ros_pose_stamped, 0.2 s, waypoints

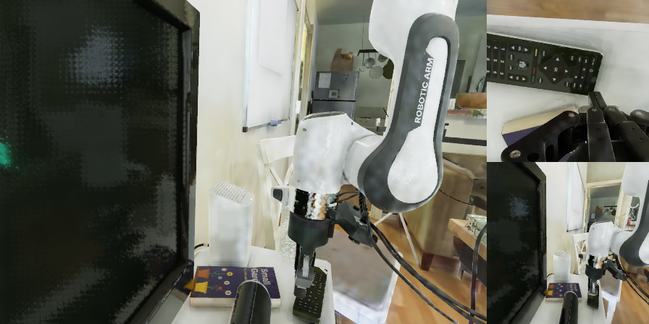R 481 25 65, 3 3 -100, -2 100 3, 0. Camera 504 462 420, 23 -95 -23, -97 -24 4
pose: {position: {x: 0.4813, y: 0.0252, z: 0.0655}, orientation: {x: -0.010, y: 1.000, z: 0.013, w: 0.013}}
gripper: {position: 0.0005}

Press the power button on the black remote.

pose: {position: {x: 0.4868, y: 0.0252, z: 0.0653}, orientation: {x: -0.011, y: 1.000, z: 0.020, w: 0.020}}
gripper: {position: 0.0000}
